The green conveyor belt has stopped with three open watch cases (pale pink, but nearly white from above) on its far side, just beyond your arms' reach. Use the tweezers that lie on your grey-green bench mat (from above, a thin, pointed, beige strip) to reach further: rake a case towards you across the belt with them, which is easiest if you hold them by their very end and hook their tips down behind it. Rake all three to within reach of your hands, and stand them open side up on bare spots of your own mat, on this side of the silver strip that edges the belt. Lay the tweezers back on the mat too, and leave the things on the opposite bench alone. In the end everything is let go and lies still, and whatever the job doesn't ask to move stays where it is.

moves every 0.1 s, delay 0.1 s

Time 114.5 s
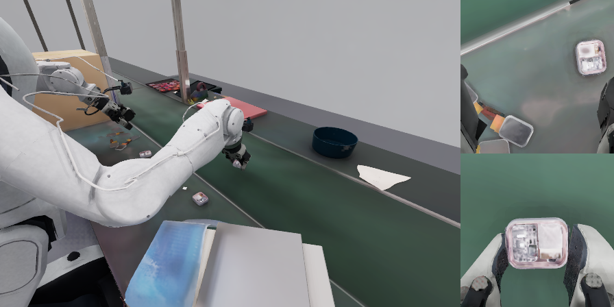C532 R506612415523586545588501453045e455564319 L398592456562575522532500405090e281540454

R465499512500494499490
R464498512500493499490
R464498511500493500490
R465499510501494500490
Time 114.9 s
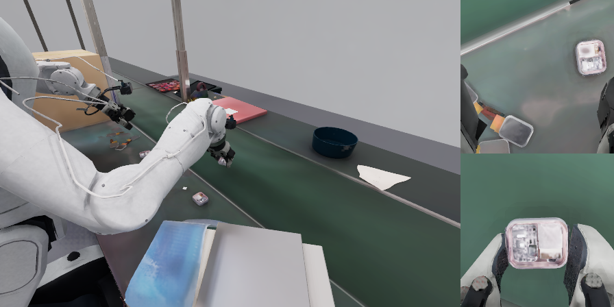C532 R493612419519586547592501461045e452567318 L398592456562575522532500405090e281540454

R465499510501494500490
R464499509500494500490
R464498509500494500490e500500498
R463498508501493500490e501500498
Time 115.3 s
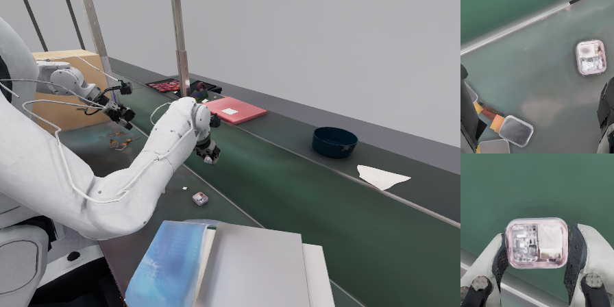C532 R479612422515586548595501468045e450569317 L398592456562575522532500405090e281540454

R465498507501493499490
R465498507501494500490
R463499506500494500490
R464499506500494500490
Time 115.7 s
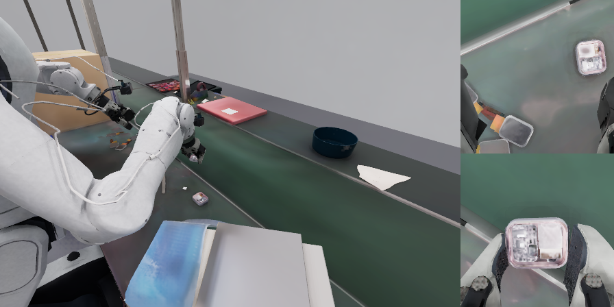C532 R465612424512586550597501476045e449570317 L398592456562575522532500405090e281540454

R463499506500493500490e501499501
R463498505501494500490e502498501
R465497505501494500490
R465497505501493500490
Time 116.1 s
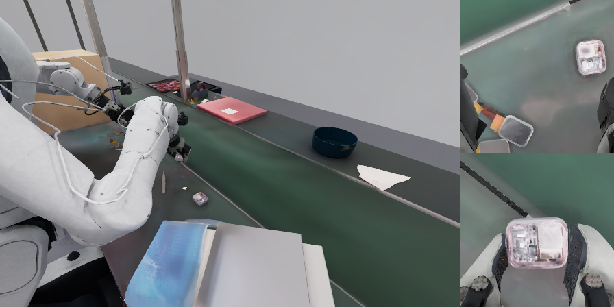C532 R450612425507586550599501484045e448570317 L398592456562575522532500405090e281540454

R466498504500494500490
R467499504500495500490
R471500504501495500490e503498505
R475501503501495500490e505496505
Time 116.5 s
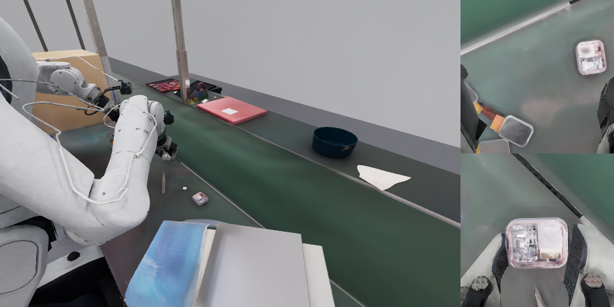C532 R437612426503586551600501491045e446572319 L398592456562575522532500405090e281540454

R482502503500496499490
R485504504
R490502503
R494504502
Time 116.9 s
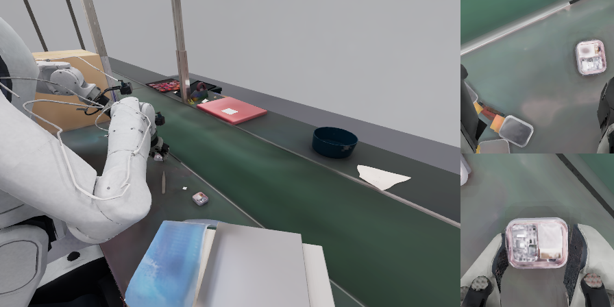C532 R430614427502586550600501495045e446571321 L398592456562575522532500405090e281540454

R494506502e504497501
R494505502e506496501
R498504501
R499504502
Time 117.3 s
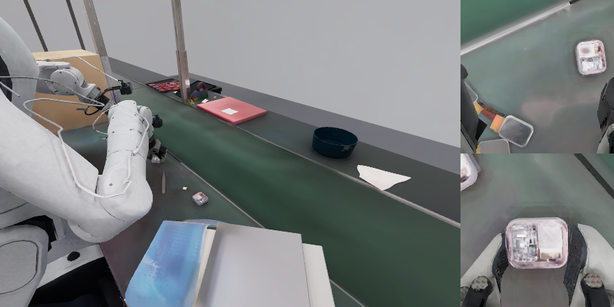C532 R428616427501586550600501496045e447571321 L398592456562575522532500405090e281540454

R499505501
R498505501
R497505502
R497504502
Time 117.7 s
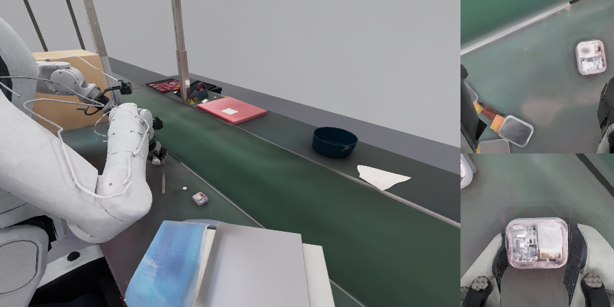C532 R428619427502586550600501495045e447571321 L398592456562575522532500405090e281540454

R498501501e504497501
R499499501e505496501
hold
hold
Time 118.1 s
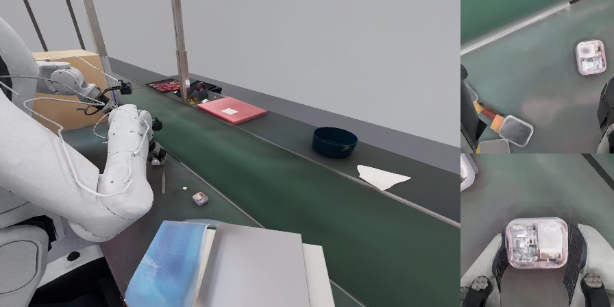C532 R427620428502586551600501495045e447571321 L398592456562575522532500405090e281540454

hold
R499499501501499500524
R499499501501499500524
R500499500500500500520
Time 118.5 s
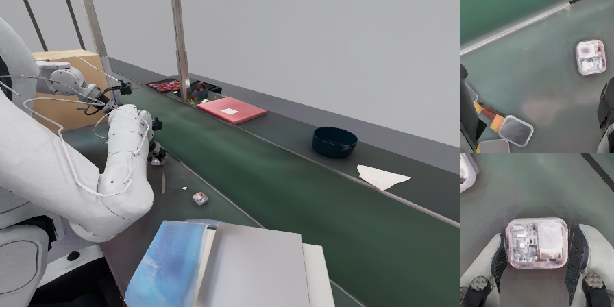C532 R427619428501586551600501496055e447570321 L398592456562575522532500405090e281540454

R500500500500500500505
hold
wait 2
R500485500504500500500
R500471501508500500500
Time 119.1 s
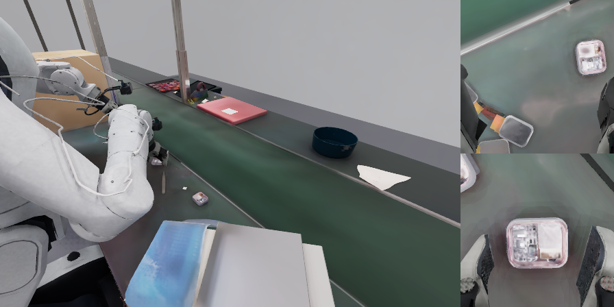C532 R427618428501586552600501496068e448570320 L398592456562575522532500405090e281540454

R501465500512500500522
R501467498514500499522
R501467494514500499513
R501465492514500500500
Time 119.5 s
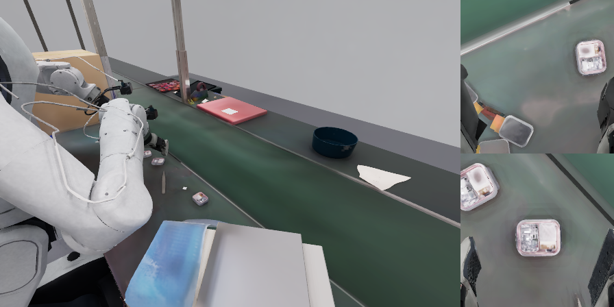C532 R427605428502575566600501497088e449569314 L398592456562575522532500405090e281540454

R502479494508501500500
R501494497
hold
hold
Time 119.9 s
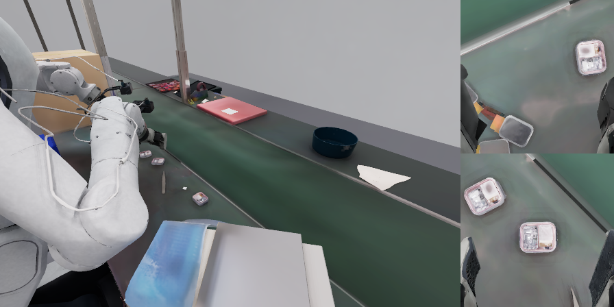C532 R427598426502568573600501496089e450568307 L398592456562575522532500405090e281540454

hold
hold
hold
hold
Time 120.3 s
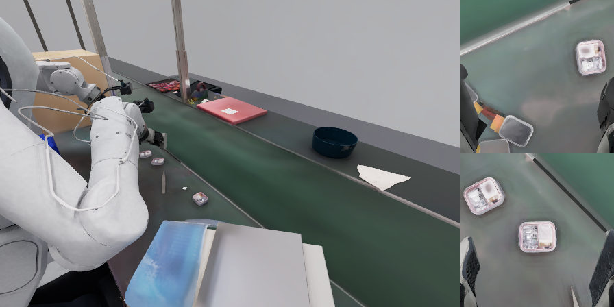C532 R427598426502568573600501496089e450568307 L398592456562575522532500405090e281540454

hold
hold
hold
hold
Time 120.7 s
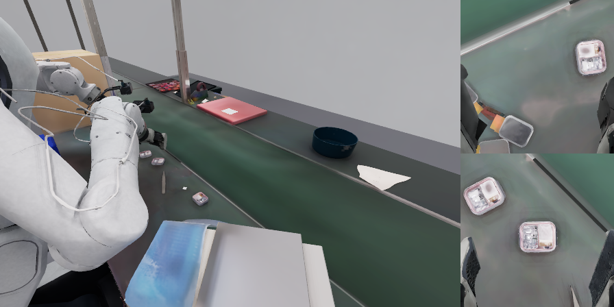C532 R427598426502568573600501496089e450568307 L398592456562575522532500405090e281540454

hold
hold
hold
hold
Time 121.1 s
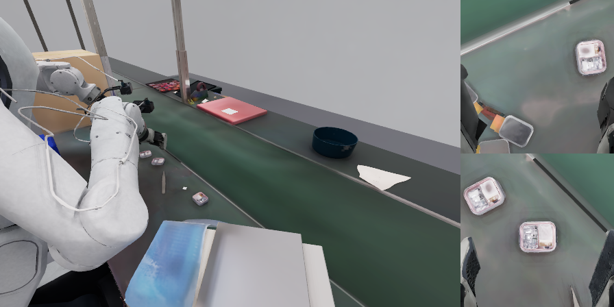C532 R427598426502568573600501496089e450568307 L398592456562575522532500405090e281540454

done
